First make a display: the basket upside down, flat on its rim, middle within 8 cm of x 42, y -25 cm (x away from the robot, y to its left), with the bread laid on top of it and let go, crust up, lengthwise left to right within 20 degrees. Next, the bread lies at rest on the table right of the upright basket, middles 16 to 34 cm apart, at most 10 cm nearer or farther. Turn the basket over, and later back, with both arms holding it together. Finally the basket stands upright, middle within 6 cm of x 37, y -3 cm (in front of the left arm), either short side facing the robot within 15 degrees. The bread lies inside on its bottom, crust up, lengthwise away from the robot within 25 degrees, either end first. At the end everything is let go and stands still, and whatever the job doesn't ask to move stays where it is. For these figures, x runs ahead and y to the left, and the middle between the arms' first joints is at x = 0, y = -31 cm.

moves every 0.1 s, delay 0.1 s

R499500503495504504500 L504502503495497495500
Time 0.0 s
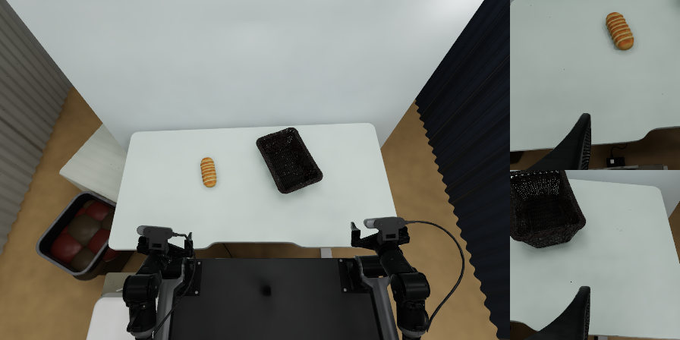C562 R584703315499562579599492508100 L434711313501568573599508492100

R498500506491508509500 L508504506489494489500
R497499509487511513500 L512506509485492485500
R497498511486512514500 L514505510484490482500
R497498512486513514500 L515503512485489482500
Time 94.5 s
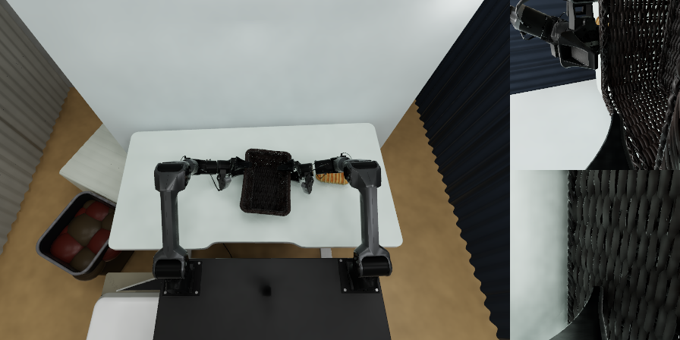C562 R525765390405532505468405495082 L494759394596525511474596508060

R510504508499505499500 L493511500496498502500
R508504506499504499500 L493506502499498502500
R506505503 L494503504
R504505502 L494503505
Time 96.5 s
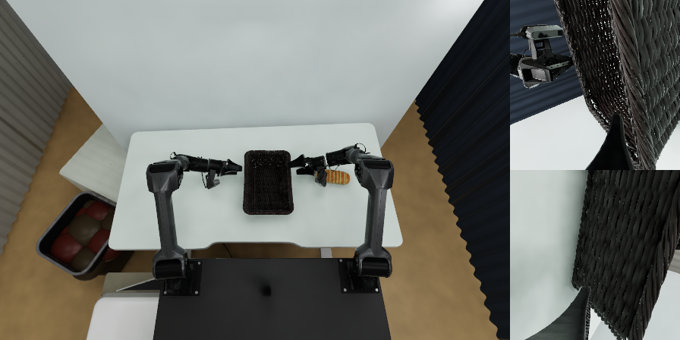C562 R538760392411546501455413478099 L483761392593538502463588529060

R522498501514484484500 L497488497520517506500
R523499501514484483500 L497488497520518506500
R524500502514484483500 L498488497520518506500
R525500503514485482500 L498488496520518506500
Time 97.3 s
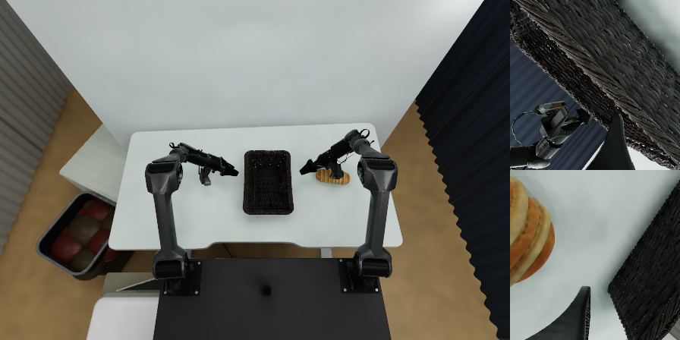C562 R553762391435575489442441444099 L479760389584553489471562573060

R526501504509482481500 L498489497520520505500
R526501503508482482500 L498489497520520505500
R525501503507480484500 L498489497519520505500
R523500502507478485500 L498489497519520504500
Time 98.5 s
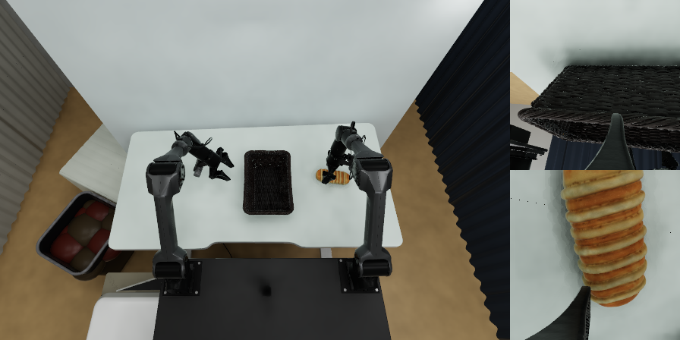C562 R575768390487598485469482407099 L473759384564574477523510597060

R513498506509486491500 L500490498510514502500
R514497506509486491500 L500490499510514502500
R510496507507489494500 L501490500508511501500
R508496507506490494500 L501490500507510501500
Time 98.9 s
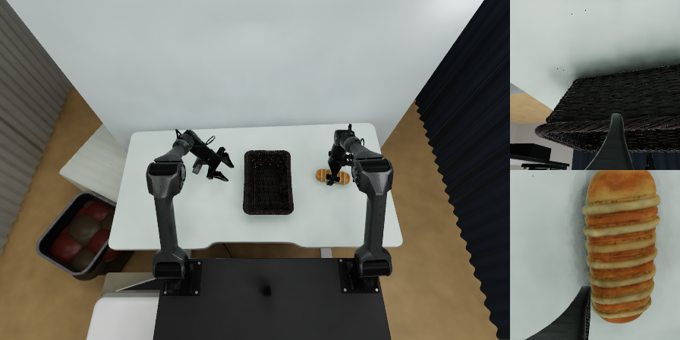C562 R579769390497599490480490403099 L472758384559577476535503594060

R508496506506490494500 L501490499508510501500
R509496506507489493500 L500490499508511501500
R509496506507489493500 L500490499509511501500
R508496507507490494500 L500492499507509501500
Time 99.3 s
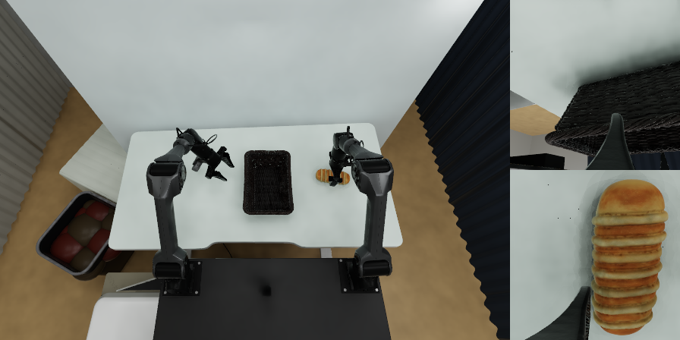C562 R582770390503600494487495401099 L471757383556579476543497590060

R505495507505492496500 L501493499505506501500
R502494507504494498500 L502494499503504501500
R501493507503496499500 L502495499502503501500
R500493506503497499500 L502495500502502500500
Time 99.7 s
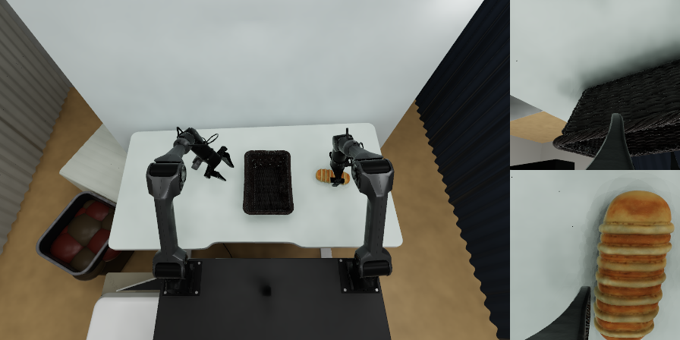C562 R583771390506600497491498400099 L471757383554581476548494587060

R500493506503497499500 L502495500
R500495505502497499500 L502495500
R500497503 L502497500
hold
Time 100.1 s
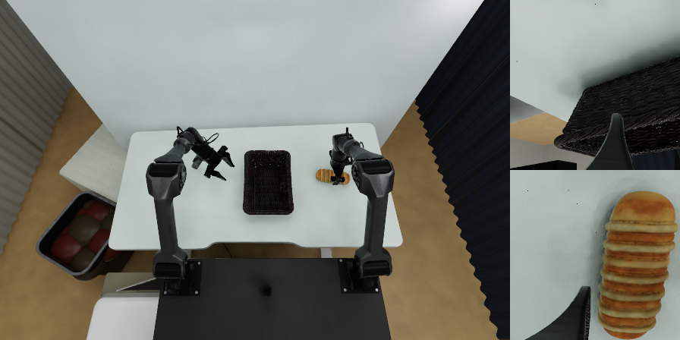C562 R583769391507600499494500400099 L471756383553581476549493587060

hold
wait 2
R501510503500504500500
R502519504500508500500
R503524504500510500500
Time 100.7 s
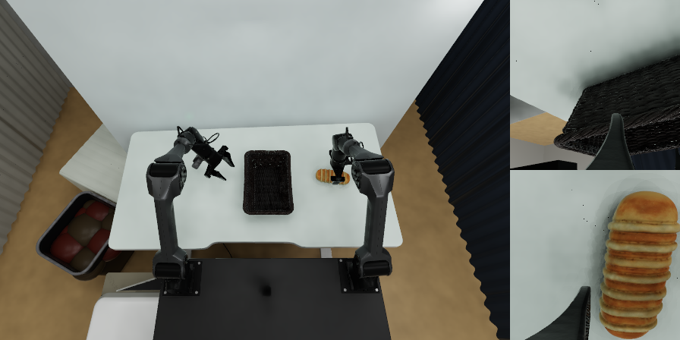C562 R583769392507600500494500400099 L471756383553581476550493587060

R503523501499509500500
R502520500499506500500
R502518500500504500500
R502517499
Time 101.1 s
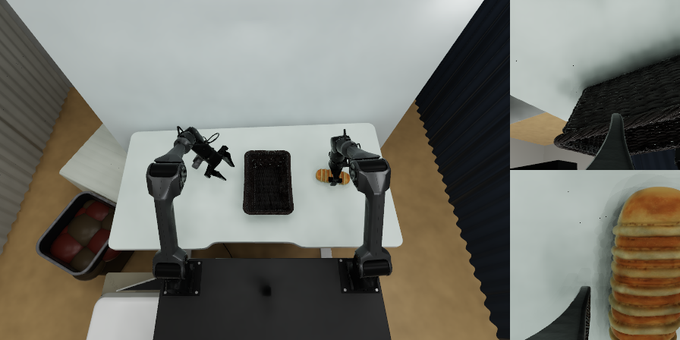C562 R583775393507600499487500401099 L471756383553581476550493587060

R502516499
R502516497
R502516497
R502514497
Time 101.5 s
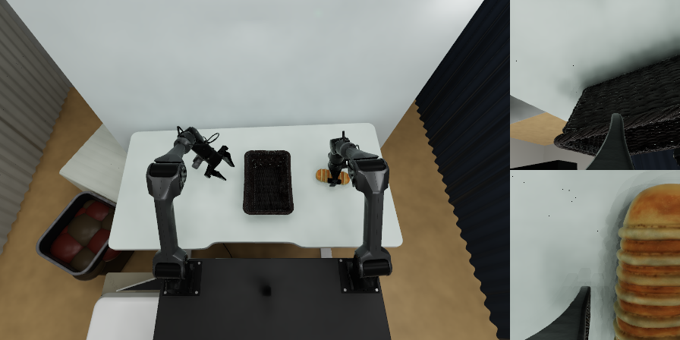C562 R583778393507600500487501401099 L471756383553581476550493587060

R502512497
R502511497
R502509498499502500460
R502508498499502500460
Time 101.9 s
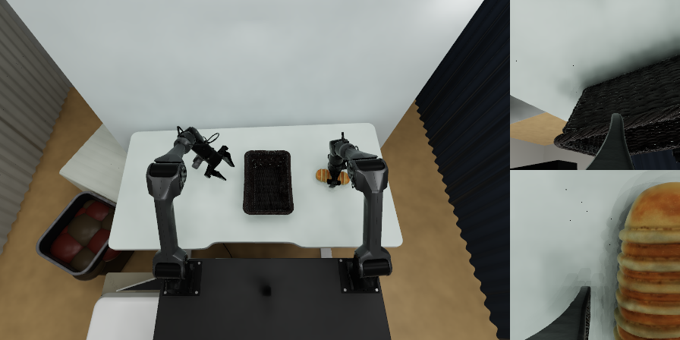C562 R583781393507600500487501401092 L471756383553581476550493587060

R502507497499502500465
R502506497499502500485
R502506497499502500493
R502506497499502500495
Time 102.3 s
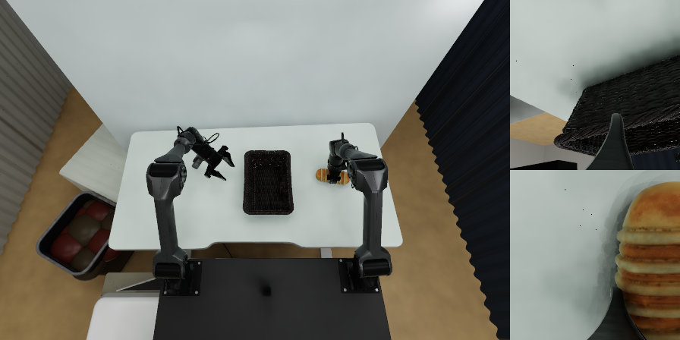C562 R583781393507600500486501401056 L471756383553581476550493587060

R502505498499501500495
R502504498499501500495
R502503498499501500505
R502503498
R501503498
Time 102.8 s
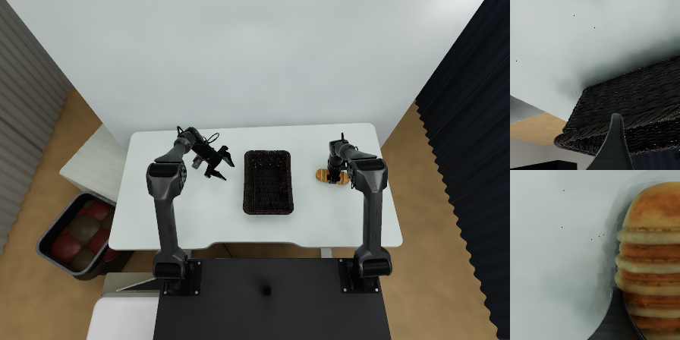C562 R583781393507600500485501401055 L471756383553581476550493587060

R501502498
R501502498
R501502498
R501502498
R501502499
R501502499
R501502498
R501501498
R500501499
R500502499
R500487498500496500500 L499499499504505501500
R499471498500493500500 L497499498508511503500
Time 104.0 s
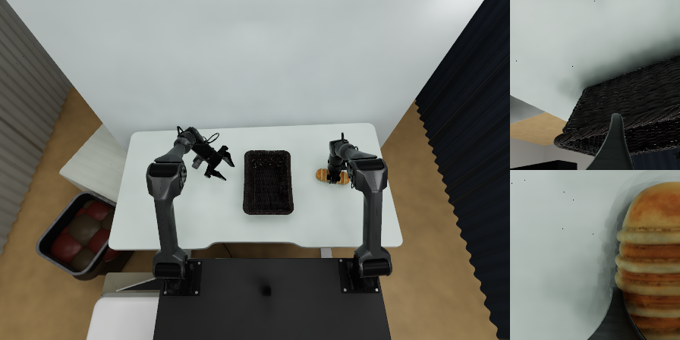C562 R584781393507600500485501401055 L471756383553581476550493586060

R499467498499492500500 L497499498509512503500
R495456499500486500500 L496499499511515504500
R490447502501480501500 L495499499513517505500
R490454504502482501500 L495499499511514504500
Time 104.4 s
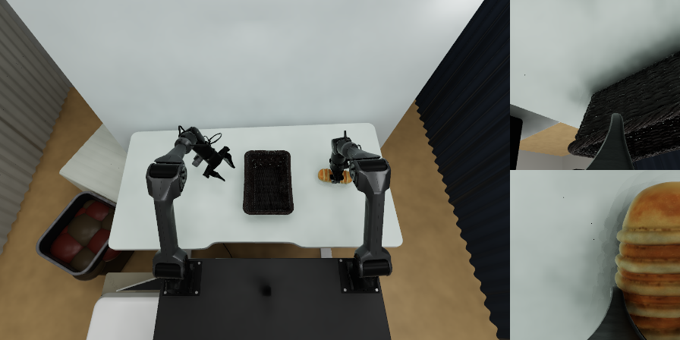C562 R585775392508600498494498400055 L470755382549584477561486578060

R485454502502481502500 L495499499511514504495
R480452501502479502500 L494499499512516504495
R481458500502482501500 L495499500510513504492
R475458499502480501500 L495499500510515504495
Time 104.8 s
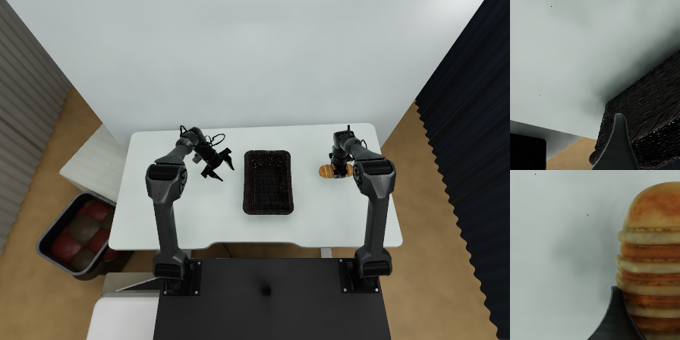C562 R583764392507600499513498401055 L469755381543588479573480565055

R470457498502478501500 L495498500511516505500
R474463498501482501500 L496499500510514504500
R466467497501481502500 L495498501510515505500
R459470496502479502500 L495498500511517505500
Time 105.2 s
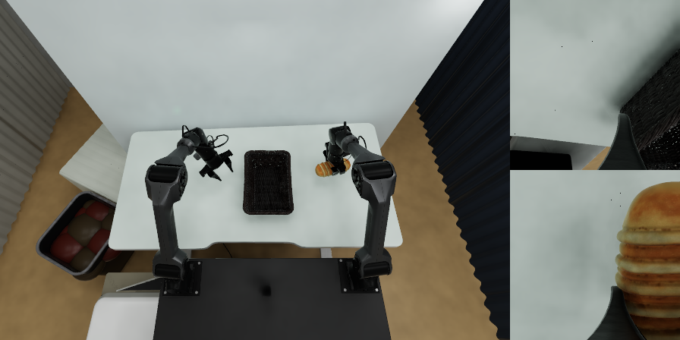C562 R578757391507600500530497405055 L468754381537591481582477552051

R465473498503482502500 L495499501509514504500
R460477498503481502500 L495499501510515504500
R456482496503479502500 L495498501511516505500
R464483496503482502500 L496498501510514505500
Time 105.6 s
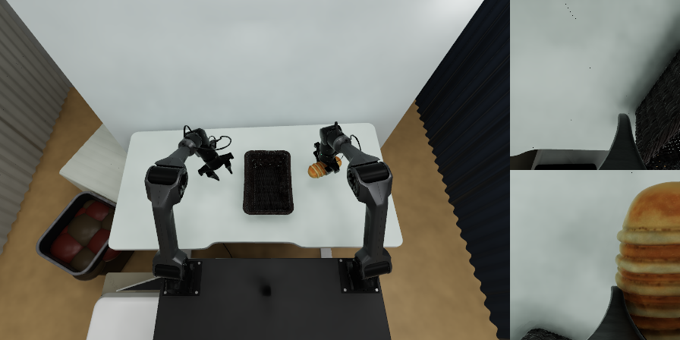C562 R568753390506600500549497413055 L466754380531594484591476534051

R460483496503481502500 L495498501510515505500
R456484495503479502500 L494498501511517505500
R463484497503482502500 L495498502509514504500
R459484496503480502500 L496498502509515505500
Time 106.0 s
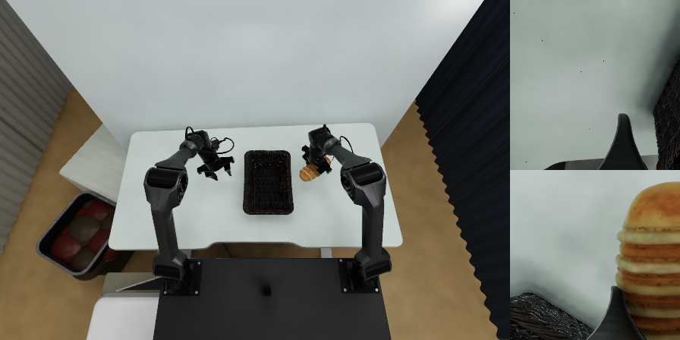C562 R557753388506600500565496424055 L465753379525596488596477516051

R455484496503478502500 L495498501510517506500
R463485498503483502500 L496498501509514505500
R459486496503481502500 L497499503506509503500
R455487494502479502500 L498499504504504502500
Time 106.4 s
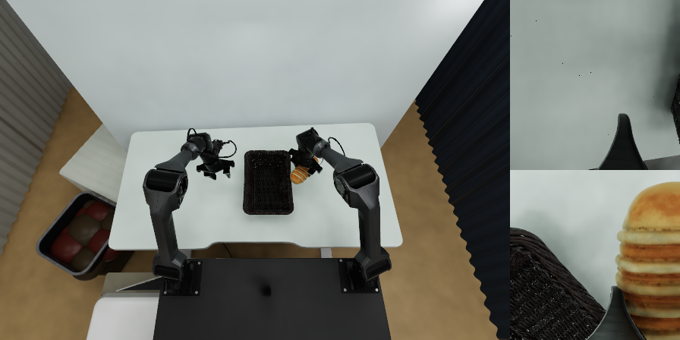C562 R547752387505600503578498438055 L464753379519598492598480499051

R464488495502482502500 L498499504503502501500
R460488494502481502500 L499499504
R455488493502479502500 L499499504
R463487495502482502500 L499500503
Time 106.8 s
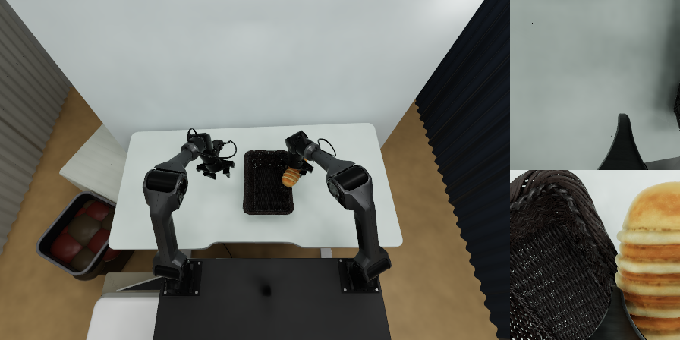C562 R537752385504600504588498453055 L463753379519598493598481497051

R459488493502480502500 L499500502
R455489491501478502500
R463489493501483502500
R460492492501481502500
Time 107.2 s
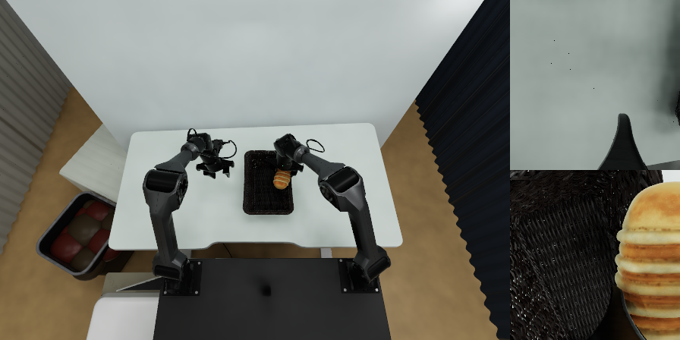C562 R526753384503600504596498472055 L463753380518598494598481496051

R457495491502479502500
R465494494502482503500
R470505494502485503500
R474516496502488503500
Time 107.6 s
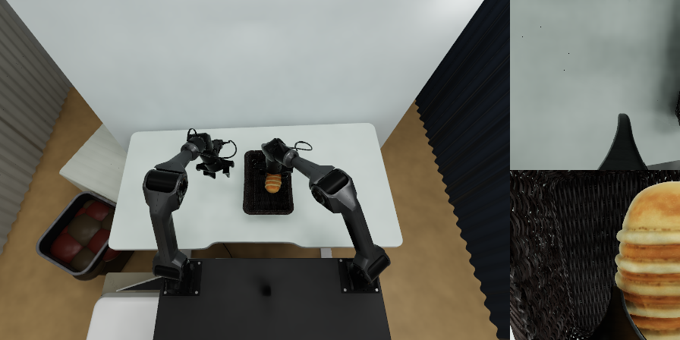C562 R517755382503600504599498488055 L463753380518598494598482496051

R478518498502490503500
R481522499503492503500
R484522499503495503500
R486520500503496504500
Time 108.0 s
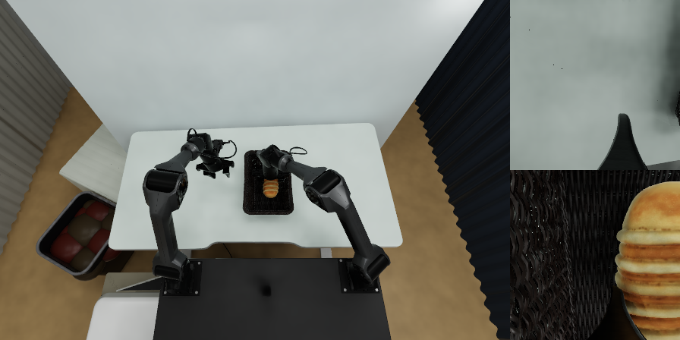C562 R514765381503600503600497497055 L463753380518598494598482496051

R488513500503497503500
R488508500503497503500
R488504501503497503500
R489503501503498503500
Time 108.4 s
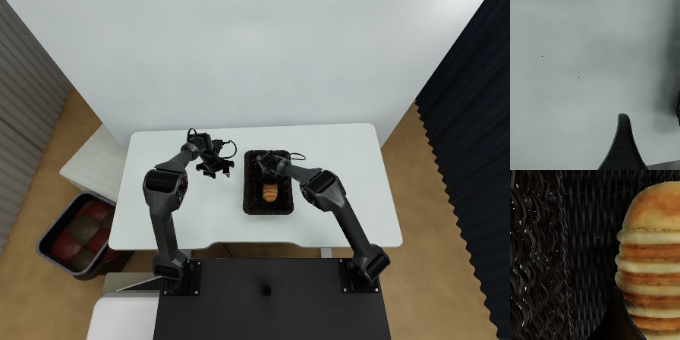C562 R514775380502600503600498498055 L463753380518598494598482496051

R489500500502498503500
R489498500502498503500
R489498501502498502500
R489499500502498502500
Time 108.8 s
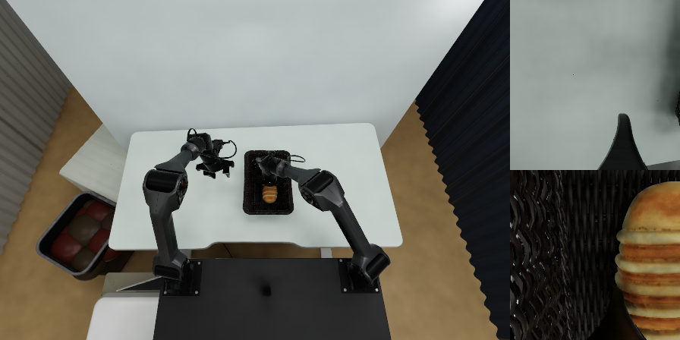C562 R514778381502600503600498498055 L463753380518598494598482496051

R489499500502498502500
R489500500502497502500
R490501500502497502500
R490502500502498502500
R490502500502498502524
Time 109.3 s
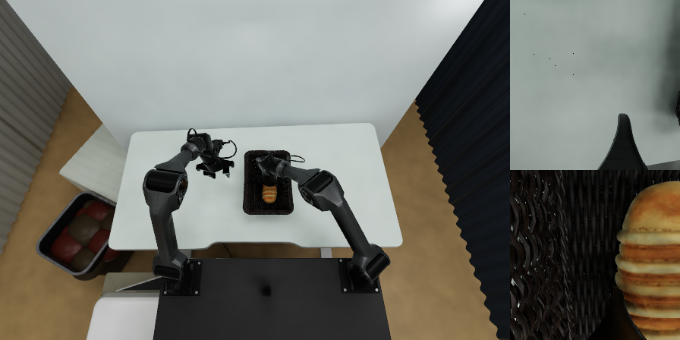C562 R513778381502600504600498498055 L463753380518598494598482496051

R490502499502498502524
R490500499502498502514
R490495499502498502500
R491495499502498502500
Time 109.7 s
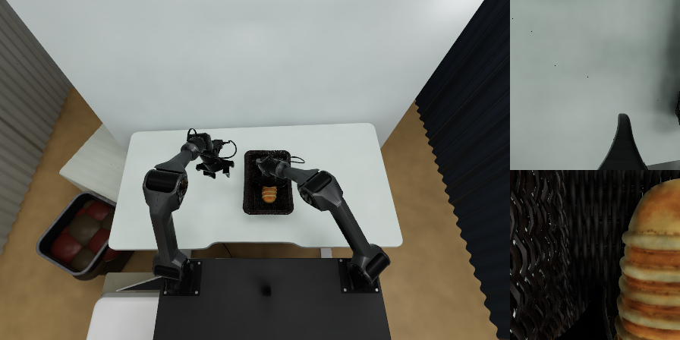C562 R513781381502600504600499498078 L463753380518598494598482496051

R491495499502498502500
R492495499502498502500
R494495498
R496496498
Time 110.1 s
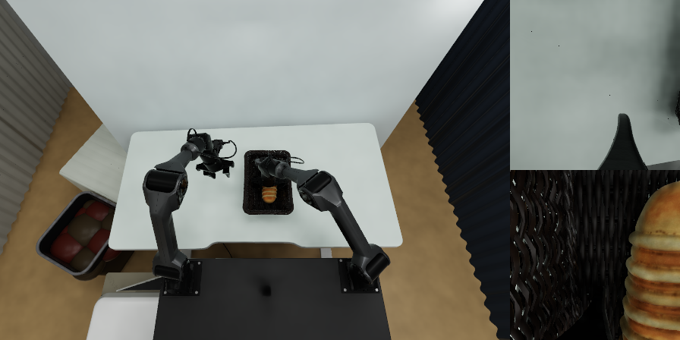C562 R512781381500600505600500499078 L463753380518598494598482496051

R498496499
R499496500
R500496501
R500496501
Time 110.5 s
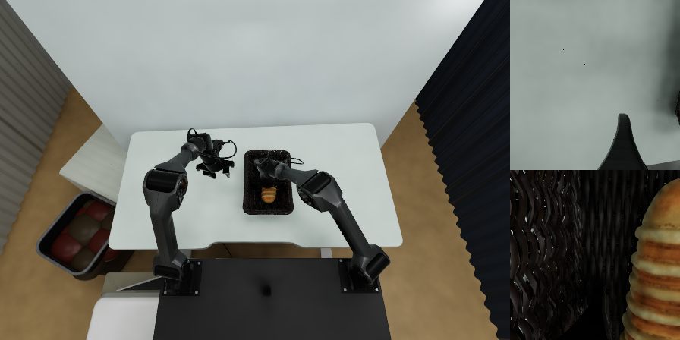C562 R511781380500600506600500500078 L463753380518598494598482496051

R500496502
R500497502
R500498501
hold
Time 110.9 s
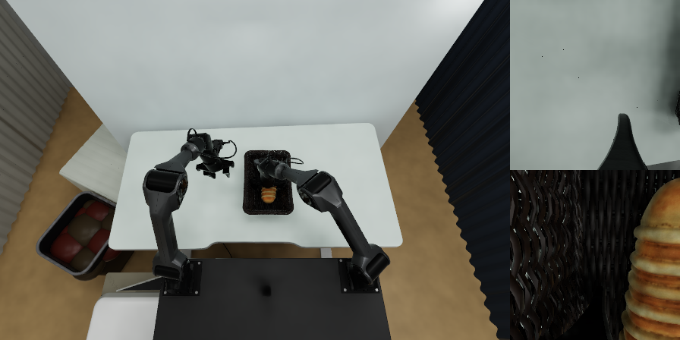C562 R511780380500600506600500500078 L463753380518598494598482496051

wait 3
R500485501 L505500500
R500470501 L509501500
R500458500 L513501500
R499467500 L510501501
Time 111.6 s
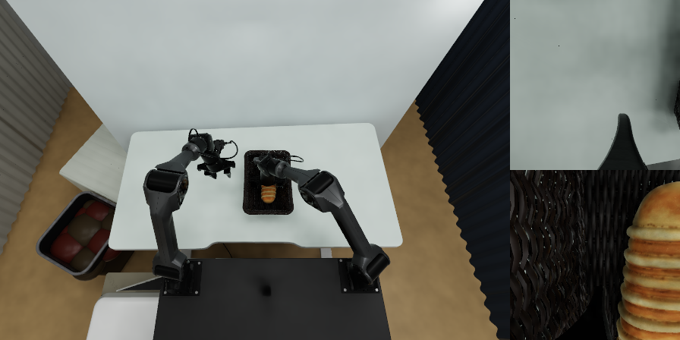C562 R511776381499600506600501500078 L464753380518598494598481495051

R499467500 L510502502
R499465499 L511502503
R500459499 L513503504
R500467500 L510503504
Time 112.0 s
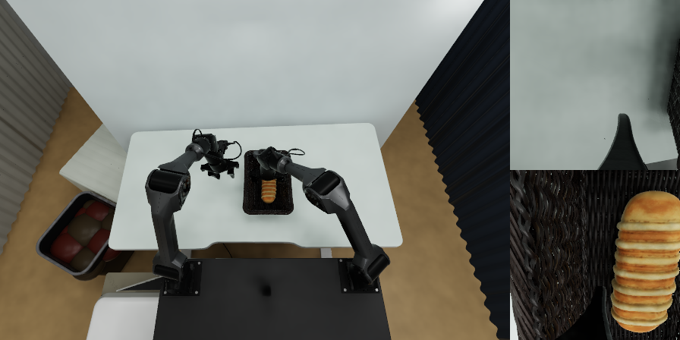C562 R511763381499600506600501499078 L468752379518598494598481495051

R505468499 L511505503
R510467497 L512505503
R514462496 L514506503
R526469494 L514505503
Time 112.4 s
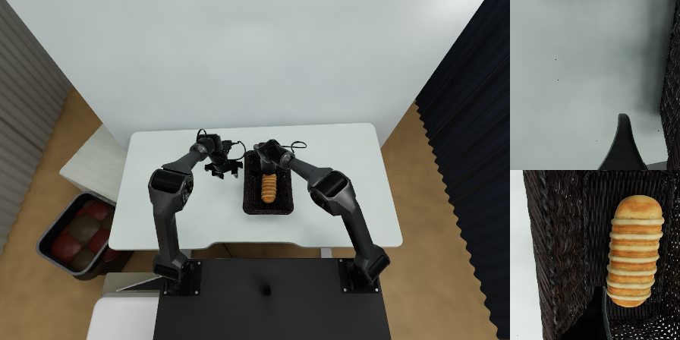C562 R511752381499600507600501500078 L471752379518598495598481495051

R536478492 L514506503
R542485491 L514505503
R532492494 L510505503
R530493496 L510505503
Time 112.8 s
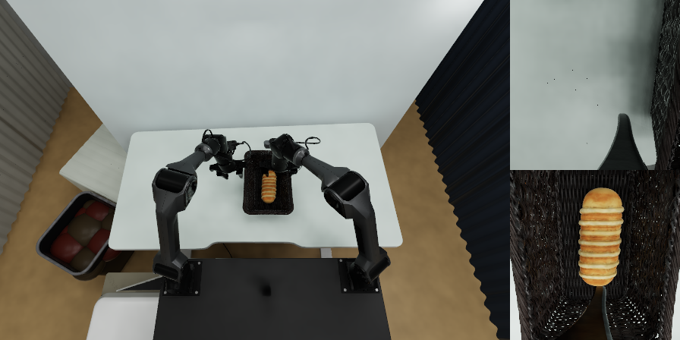C562 R522742378500600505600500500078 L476753379518598495598481495051

R533494496 L511505503
R537493495 L513505503
R530495497 L510505503
R526496498 L509505503
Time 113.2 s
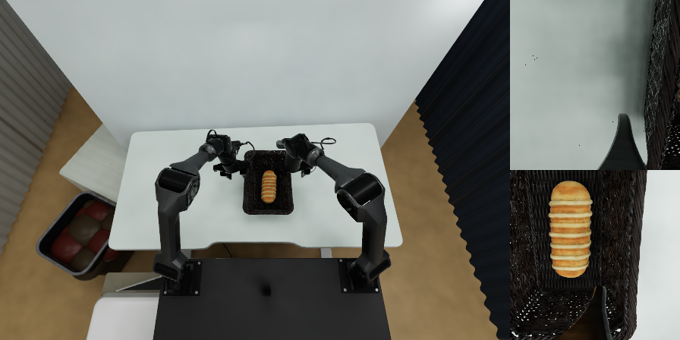C562 R533739375500600505600500500078 L480753379518598495598482495051

R522498498 L507505503
R521498498 L507505503
R518499499 L507505503
R514499500 L506504503
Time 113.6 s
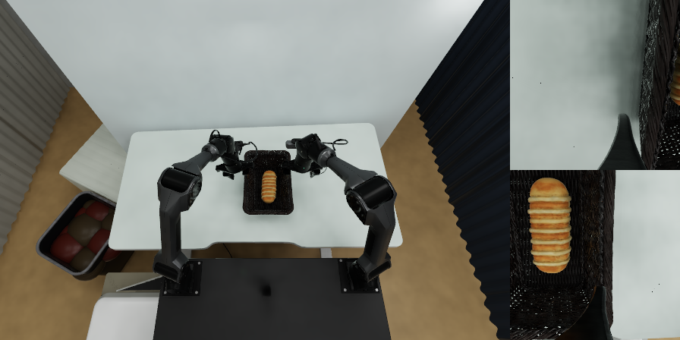C562 R541737374500600505600500500078 L482754379518598495598482495051

R511500500 L505504503
R510500500 L504504503
R509500500 L503504502
R509500500 L503504502
